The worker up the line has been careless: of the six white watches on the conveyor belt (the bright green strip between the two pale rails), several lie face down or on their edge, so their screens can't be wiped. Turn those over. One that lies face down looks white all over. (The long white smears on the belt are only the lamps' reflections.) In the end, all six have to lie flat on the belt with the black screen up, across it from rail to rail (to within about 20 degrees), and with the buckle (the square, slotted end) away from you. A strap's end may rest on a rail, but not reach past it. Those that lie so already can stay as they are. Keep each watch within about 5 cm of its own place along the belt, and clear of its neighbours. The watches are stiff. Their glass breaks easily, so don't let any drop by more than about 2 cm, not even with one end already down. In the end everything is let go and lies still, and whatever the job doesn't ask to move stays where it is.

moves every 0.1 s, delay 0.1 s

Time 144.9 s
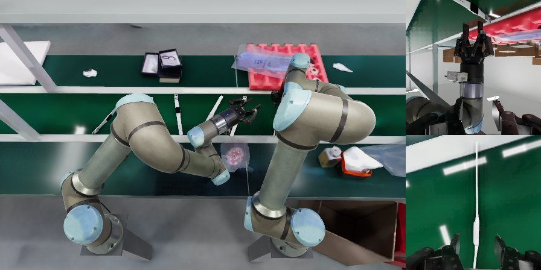C559 R594759447500600501405500532050 L551712420582500557443500582044

R500507499
hold
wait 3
R500509500
R499517499
R499521499500499500500
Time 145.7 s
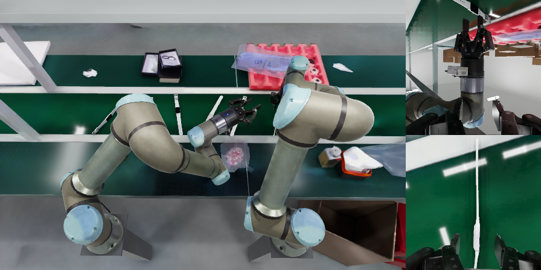C559 R594763447500600500405500532050 L551712420582500557443500582044

R499518499
R500512500500499500490
R500509500500499500490
R500505500500499500490
R500504500
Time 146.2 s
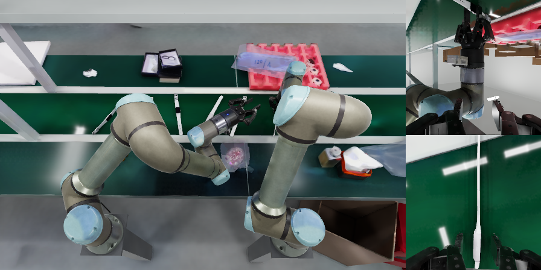C559 R594769447500600500405500531041 L551712420582500557443500582044

R500502500500500500460
R500501500500500500460
R500501500500500500461
R500501500500500500477
R500501500500500500490
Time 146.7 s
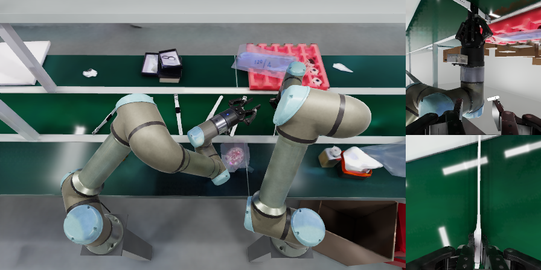C559 R594770447500600500405500531010 L551712420582500557443500582044

R500501500500500500490
R500494499500500500490 L500501500
R500488499
R500469499 L501501501
R500454502 L502500501
R501434503500511500490 L505501503
R501426504500521500490 L506502504
